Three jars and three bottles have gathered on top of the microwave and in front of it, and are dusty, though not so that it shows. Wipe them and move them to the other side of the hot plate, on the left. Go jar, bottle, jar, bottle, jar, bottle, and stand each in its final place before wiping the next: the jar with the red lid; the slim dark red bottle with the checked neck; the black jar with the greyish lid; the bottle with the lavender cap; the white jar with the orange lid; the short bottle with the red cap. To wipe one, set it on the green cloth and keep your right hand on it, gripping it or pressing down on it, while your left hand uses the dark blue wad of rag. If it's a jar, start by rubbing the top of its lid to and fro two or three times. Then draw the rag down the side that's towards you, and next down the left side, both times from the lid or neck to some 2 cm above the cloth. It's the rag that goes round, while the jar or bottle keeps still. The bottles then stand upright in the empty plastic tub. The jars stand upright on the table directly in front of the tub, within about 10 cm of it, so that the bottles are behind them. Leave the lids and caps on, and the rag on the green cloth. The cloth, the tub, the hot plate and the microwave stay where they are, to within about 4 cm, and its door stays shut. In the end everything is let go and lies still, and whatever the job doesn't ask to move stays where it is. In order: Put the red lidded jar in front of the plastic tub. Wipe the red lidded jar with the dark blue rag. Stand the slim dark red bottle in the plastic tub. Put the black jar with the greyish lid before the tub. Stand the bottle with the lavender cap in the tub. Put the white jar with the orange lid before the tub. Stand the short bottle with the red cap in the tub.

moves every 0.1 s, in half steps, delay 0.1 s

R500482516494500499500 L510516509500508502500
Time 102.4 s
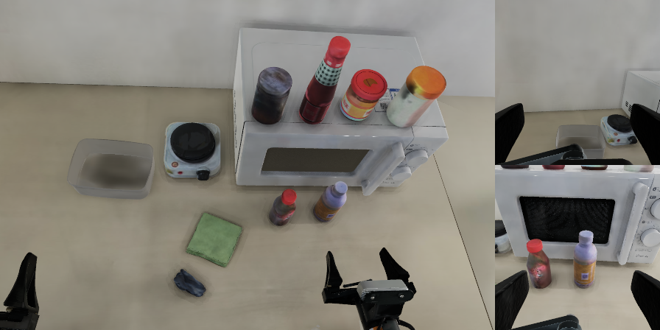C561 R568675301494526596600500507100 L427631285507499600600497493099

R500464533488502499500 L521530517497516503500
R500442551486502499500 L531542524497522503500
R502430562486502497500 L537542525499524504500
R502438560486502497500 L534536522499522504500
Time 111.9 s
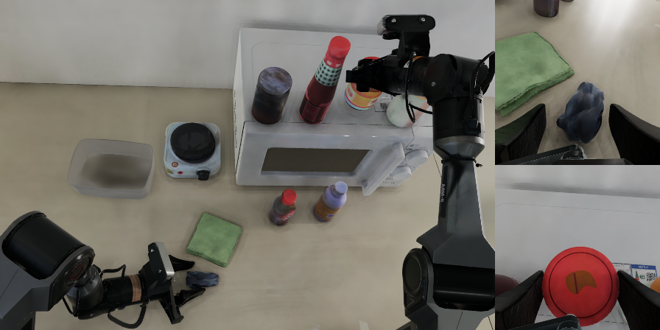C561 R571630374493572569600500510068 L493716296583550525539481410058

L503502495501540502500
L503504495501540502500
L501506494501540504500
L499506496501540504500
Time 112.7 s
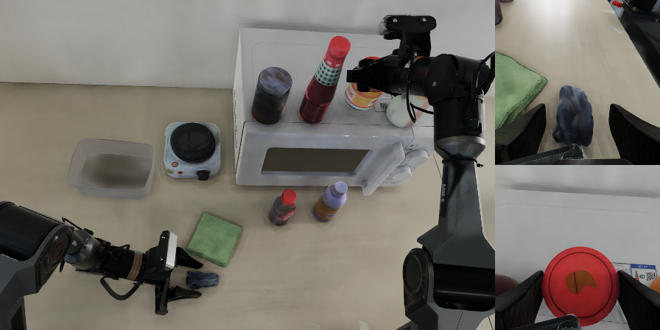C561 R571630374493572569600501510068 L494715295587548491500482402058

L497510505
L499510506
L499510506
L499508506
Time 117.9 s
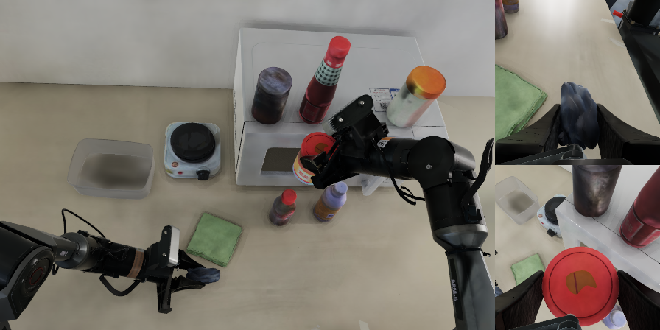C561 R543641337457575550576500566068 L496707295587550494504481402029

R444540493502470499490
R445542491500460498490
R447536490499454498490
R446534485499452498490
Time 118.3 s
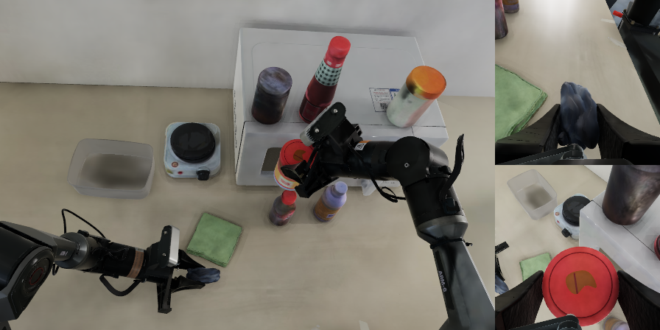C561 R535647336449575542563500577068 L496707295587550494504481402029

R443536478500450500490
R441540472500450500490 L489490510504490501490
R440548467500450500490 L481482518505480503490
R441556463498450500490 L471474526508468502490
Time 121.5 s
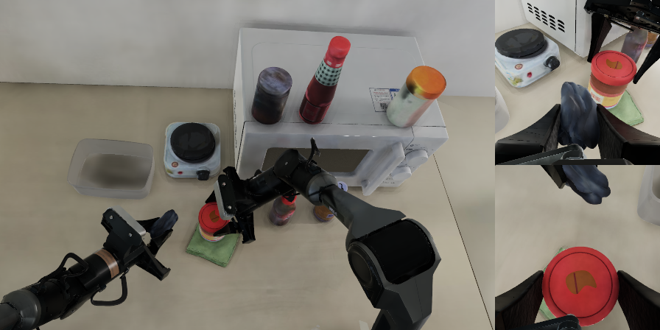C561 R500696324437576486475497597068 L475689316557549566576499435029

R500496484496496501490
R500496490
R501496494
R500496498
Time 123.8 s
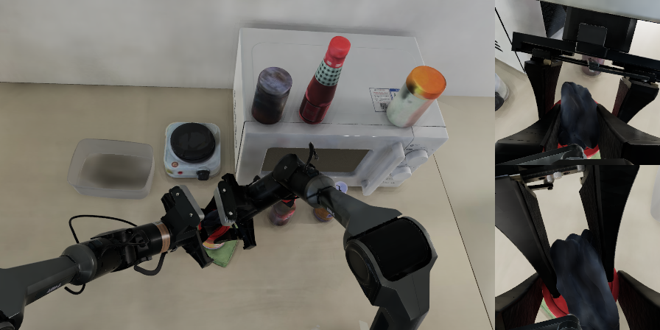C561 R500699321437575482472500596068 L501691321569556545554500416029

R511532498497500493490 L446516469
R511532498497500493490 L458514476
R511532498497500493490 L475514486499502506490
R511532498497500493490 L508512508499500506490
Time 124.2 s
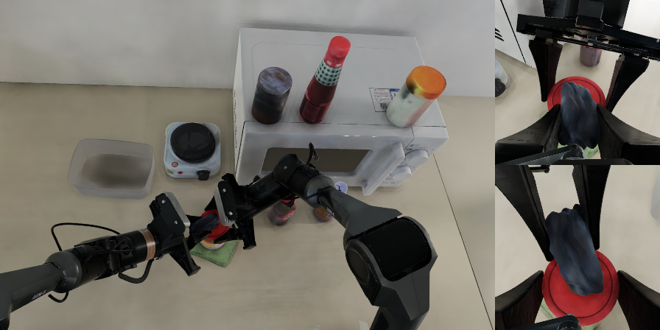C561 R500699321437575482472500596068 L495692317571556544554498416029

R511530498497500493490 L539508528
R509528498497500493490 L549508536
R509526498497498493490 L537508527
R509526498497498493490 L517510514
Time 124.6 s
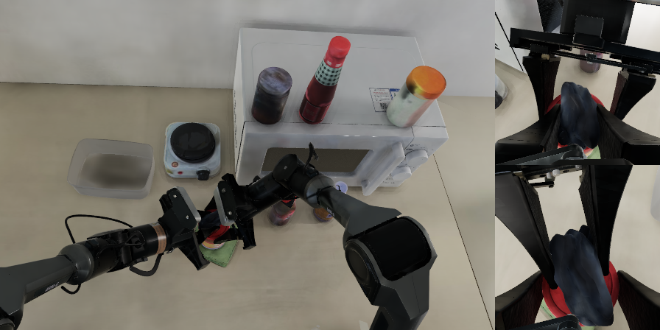C561 R500699321437575482473500596068 L501691321571556544552500415029

R509526498499500494490 L480514491495498503490
R509526498 L449518474495498503490
R511526498499498494490 L436518464495498503490
R509526496497498495490 L453514474
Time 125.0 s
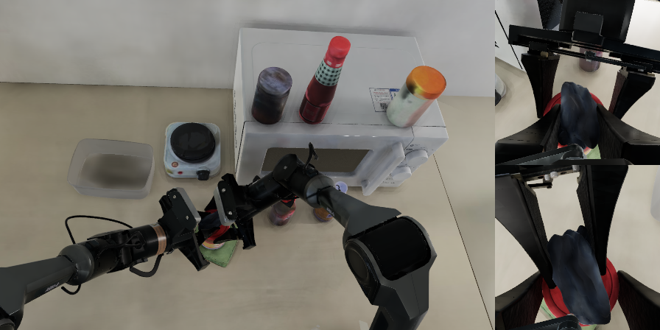C561 R500699321437575482473500596068 L498692319570556544553499415029

R509524496 L471512483
R509524496 L508510508
R509524496499498494490 L539508526
R509524496499498494490 L551506535
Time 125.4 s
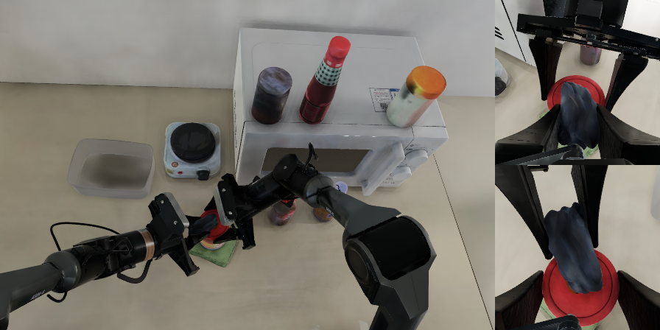C561 R499699321437575482473500596068 L496692318570556544553499415029

R509524496499498494490 L537508525
R509524496 L519510517
R509522496 L479516493497496503490
R509522496 L449518474497496503490
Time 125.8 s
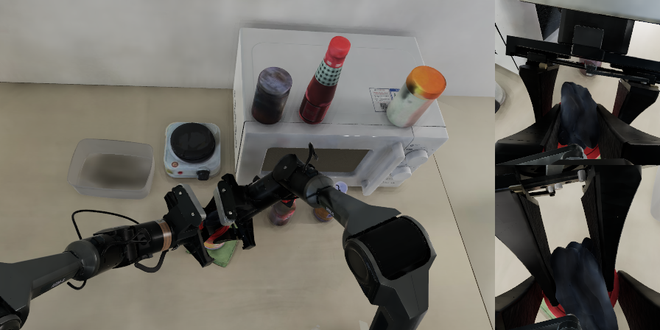C561 R499699321436575482473500596068 L502691321571556543552500415029

R509524496 L436518464497498505490
R509522496 L431502461500494502490
R509522496 L432490459500492498490
R509522496 L443502444503490495490
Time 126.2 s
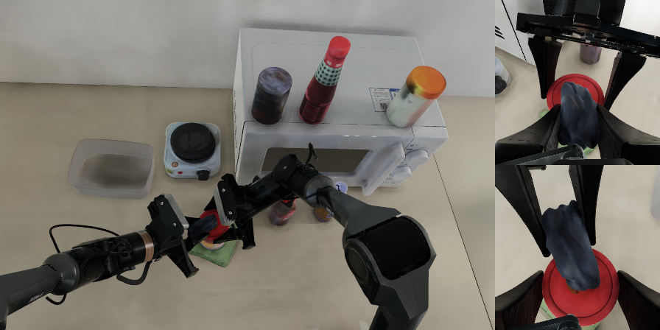C561 R499699321436575482473500596068 L493692316570556544554499416029

R509522496 L458516435506488491490
R509522498 L471520448506490493490
R509522496 L497532462508490492490
R509522496 L519542472506488491490
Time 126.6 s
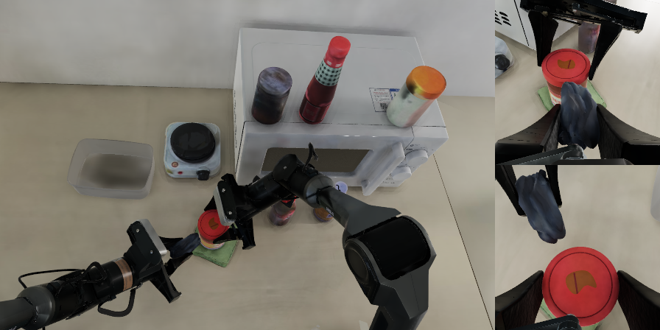C561 R499699321436575482473500596068 L487694306569552549559499419029

R506522491 L530534503506492493490
R504522484 L531520536504492499490
R504522484 L523516532
R506524485497498495490 L518518519499500504490
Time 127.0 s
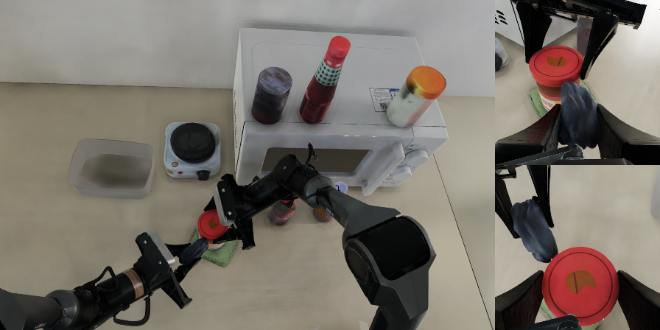C561 R499700321436575482474500596068 L491698306569548554562499421029

R508522483499496496490 L522532509495500505490
R510522482499494496490 L530544505492500506490
R510522482499492494490 L533556508492500508490
R510522484499492494490 L529556509494498509490
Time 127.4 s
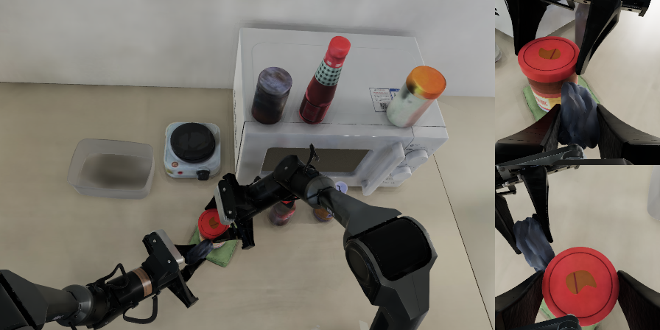C561 R500700321436575484476501597068 L494703306568552552561499421029

R510522484499492494490 L520550513494498509490
R510524482499492494490 L509542514494496507490
R509522490499494494490 L500524492497496503490
R509522496499494494490 L494510472
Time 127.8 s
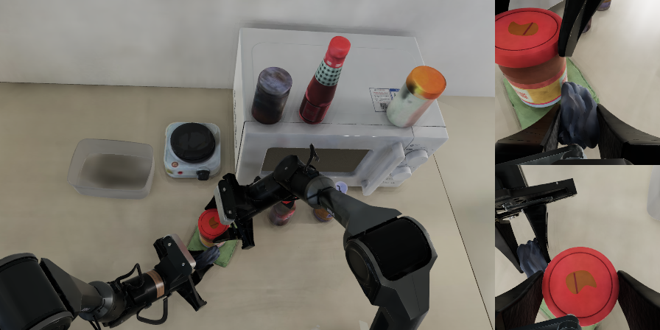C561 R499700321436575484476500597068 L497711305566557549560500420029

R509522496499494494490 L467488476500492498490
R509522496499494494490 L441474482503490497490
R509522496499494494490 L436468491503492497490
R509522496499494494490 L443462517503490495490
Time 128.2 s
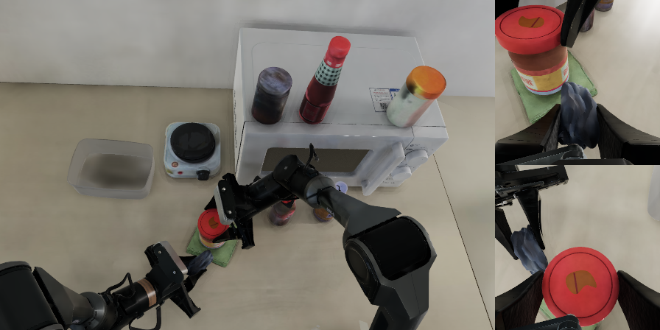C561 R499700321436575483475501597068 L492708302565555553563499423029

R509522496499494494490 L452458538505492495490
R511522496499496494490 L460464540503494497490
R511522496501496494490 L472470547503494497490
R511522496501496494490 L482472557501494496490
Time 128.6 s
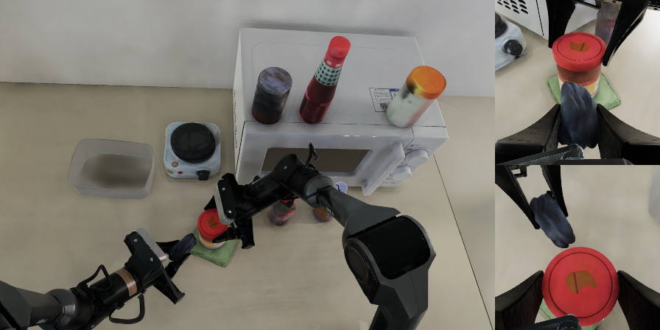C561 R499700321436575483475501597068 L484700309563550559569500427029

R511522496501496494490 L493480546
R503522495499496494490 L520490527
R497522495499496494490 L544500513
R497522493499496494490 L537512507
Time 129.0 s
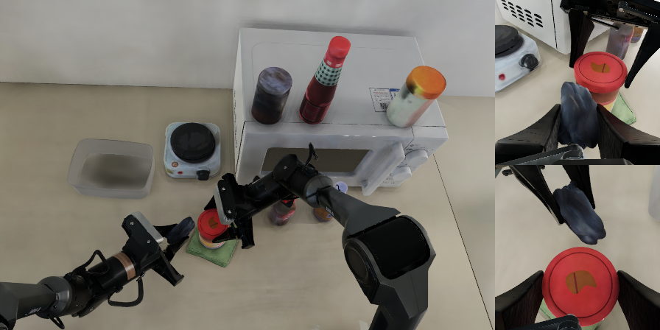C561 R499700321436575483475501597068 L484696316563547562570500429029

R499522494501494494490 L521522505
R498522489503490497490 L518540500494504507490
R498520489505486497490 L517558498491506510490
R499520487507484497490 L517574496489508514490
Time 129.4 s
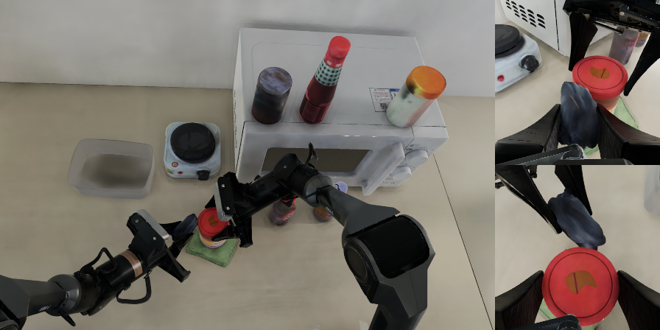C561 R499700323436575484480504598068 L486697318561547564573498432029

R497520485507482497490 L518588492486508517490
R496520483507482497490 L515588487485510519490
R499522487505486495490 L511566488489508514490
R509522490503490495490 L490534483494506507490
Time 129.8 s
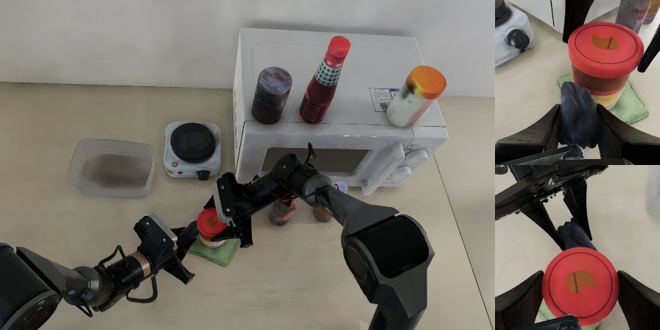C561 R499700322436575483477502597068 L487709318559555560572499431029

R516522492501492494490 L469514476497504503490
R510516494503492497490 L465482473500504500490
R505512495503494497490 L471462475
R501510496502494499490 L482452479502504499490
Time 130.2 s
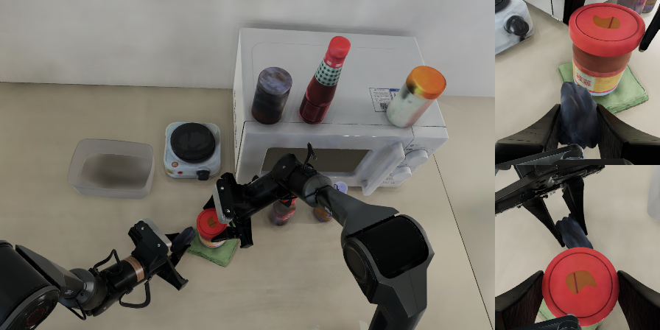C561 R499700322436575483475501597068 L483709315559556559571499429028

R499508498 L486462482500502498490
R494492501502496500490 L482460479500502498490
R489478502504496501490 L479450477501500496490
R491480502 L484468480
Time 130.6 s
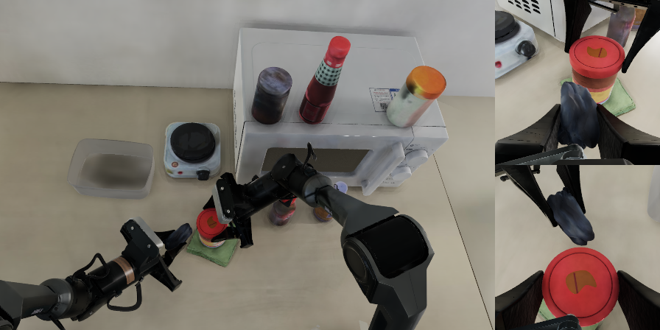C561 R499700322436575483475501597068 L482699313561551560570500429028

R492482500 L489492485
R494484501 L492508492495500503490
R493484503 L494512492495502503490
R493484503 L496512493495502503490
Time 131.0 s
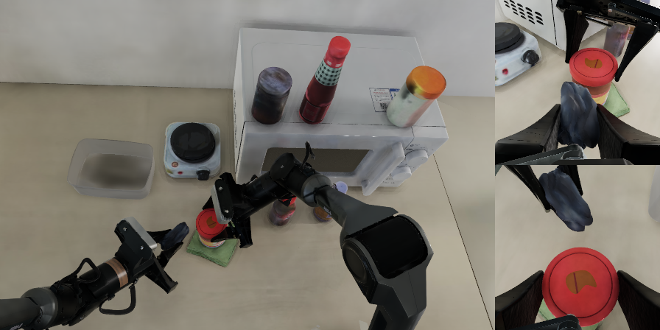C561 R498700322437575482474501597068 L481695312562549561570500429028

R494484501 L496510493495502503490
R494484501 L495510495
R495486503 L497506497
R495486503
